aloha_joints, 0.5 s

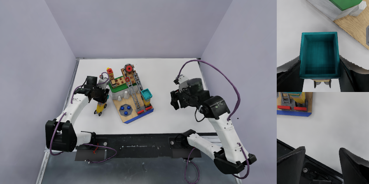R joints 26 53 76 -70 -3 -2, 175 -210 278, 61 34 -72, 49 -87 0, 56. L joints -6 73 51 -36 10 15, 284 245 105, 49 -25 -84, -44 -90 1, 52. Camera -173 14 950, 51 -2 -86, -1 -100 1
[-0.113, 1.275, 0.893, -0.629, 0.183, 0.268, 0.57, 0.447, 0.921, 1.331, -1.228, -0.048, -0.036, 0.62]

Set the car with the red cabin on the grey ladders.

[-0.381, 1.095, 1.220, -0.951, -0.090, -0.095, 0.42, 0.447, 0.921, 1.331, -1.228, -0.048, -0.036, 0.62]
